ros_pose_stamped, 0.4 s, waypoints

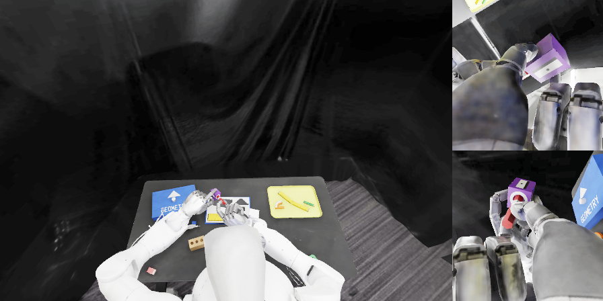R 466 39 277, 92 37 13, 33 -56 -76, 9, tips -40 -88 194, -40 -103 194, -22 -77 99, -3 -78 93, 16 -85 82. L 512 77 268, 63 -72 -30, 31 -13 94, 31, tips -50 72 198, -50 113 197, -28 75 100, -8 77 94, 9 86 86. Camera -46 25 1231, 66 -2 -75, -7 -100 -3
right_pose: {position: {x: 0.4662, y: 0.0390, z: 0.2771}, orientation: {x: -0.638, y: 0.163, z: -0.609, w: 0.442}}
right_gripper: {position: 0.0090}
right_thumb: {thumb_x: -0.0399, thumb_y: -0.0876, thumb_z: 0.1936}
right_index: {index_x: -0.0397, index_y: -0.1026, index_z: 0.1938}
right_middle: {middle_x: -0.0223, middle_y: -0.0770, middle_z: 0.0986}
right_ring: {ring_x: -0.0027, ring_y: -0.0782, ring_z: 0.0932}
right_little: {little_x: 0.0159, little_y: -0.0851, little_z: 0.0825}
left_pose: {position: {x: 0.5119, y: 0.0769, z: 0.2679}, orientation: {x: 0.732, y: 0.340, z: 0.165, w: 0.567}}
left_gripper: {position: 0.0312}
left_thumb: {thumb_x: -0.0497, thumb_y: 0.0721, thumb_z: 0.1976}
left_index: {index_x: -0.0499, index_y: 0.1132, index_z: 0.1969}
left_middle: {middle_x: -0.0275, middle_y: 0.0748, middle_z: 0.0999}
left_ring: {ring_x: -0.0078, ring_y: 0.0767, ring_z: 0.0940}
left_little: {little_x: 0.0094, little_y: 0.0860, little_z: 0.0861}

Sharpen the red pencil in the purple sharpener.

right_pose: {position: {x: 0.4653, y: 0.0392, z: 0.2795}, orientation: {x: -0.637, y: 0.234, z: -0.579, w: 0.453}}
right_gripper: {position: 0.0000}
right_thumb: {thumb_x: -0.0403, thumb_y: -0.0870, thumb_z: 0.1940}
right_index: {index_x: -0.0395, index_y: -0.1021, index_z: 0.1935}
left_pose: {position: {x: 0.5093, y: 0.0751, z: 0.2678}, orientation: {x: 0.713, y: 0.334, z: 0.162, w: 0.595}}
left_gripper: {position: 0.0000}
left_thumb: {thumb_x: -0.0497, thumb_y: 0.0720, thumb_z: 0.1977}
left_index: {index_x: -0.0498, index_y: 0.1129, index_z: 0.1968}
left_ring: {ring_x: -0.0077, ring_y: 0.0766, ring_z: 0.0941}
